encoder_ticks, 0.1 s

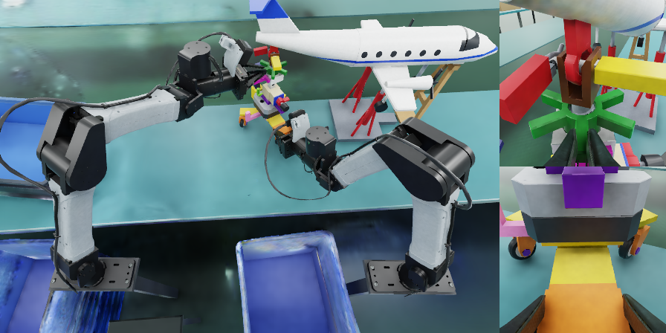R joints 39 121 48 57 9 3, 420 -98 61, 84 47 -27, 49 -87 0, 50. L joints -35 124 95 21 27 4, 478 -23 238, 47 -88 -12, -88 -47 -1, 9. Camera -85 -3 714, 49 1 -87, 1 -100 -1
2487,3426,2597,2695,2147,2077,50,1653,3461,3134,2283,2357,2095,9

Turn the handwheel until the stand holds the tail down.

2493,3425,2598,2691,2157,2081,38,1578,3415,3061,2319,2097,2057,3
